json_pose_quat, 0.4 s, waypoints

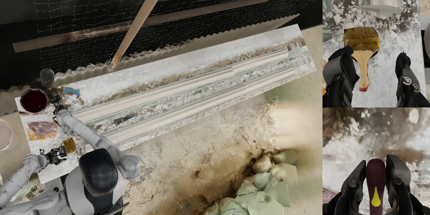R 548 7 35, 45 1 -89, 2 -100 0, 28. L 230 87 132, -3 -74 -67, -100 3 1, 59. Camera 210 155 1956, 5 -43 -90, -36 -85 39
{"right": {"position": [0.548, 0.007, 0.035], "rotation": [0.001, -0.973, -0.012, -0.232], "gripper": 0.028}, "left": {"position": [0.230, 0.087, 0.132], "rotation": [0.293, 0.636, -0.657, 0.279], "gripper": 0.059}}

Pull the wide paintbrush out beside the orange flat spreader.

{"right": {"position": [0.550, 0.013, 0.023], "rotation": [0.001, -0.973, -0.014, -0.231], "gripper": 0.000}, "left": {"position": [0.231, 0.089, 0.136], "rotation": [0.295, 0.631, -0.659, 0.282], "gripper": 0.060}}
